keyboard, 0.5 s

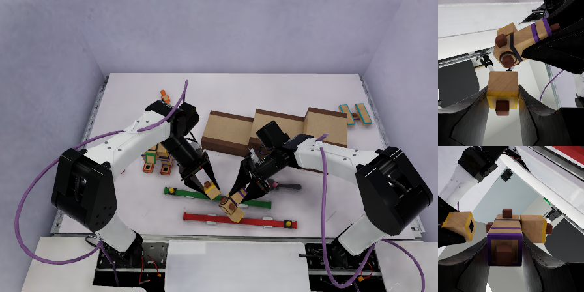R 34 698 250, -81 43 -40, 58 66 -48, 31. L -33 653 252, 58 68 -46, 80 -35 49, 31. Camera 836, -2 86 51, 100 2 0

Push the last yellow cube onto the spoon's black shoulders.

R> x31 L> d3 f3 s1 k7 q8 j5 x31
